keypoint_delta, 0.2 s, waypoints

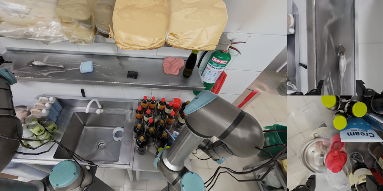R 441 955 475, 17 93 32, -88 0 47, 88. L -738 482 598, 6 57 82, 4 -82 57, 59. Camera 1669, 2 76 65, 100 -3 0

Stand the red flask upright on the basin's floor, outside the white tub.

R509561512497500502507500500 L500500500500496502500504497
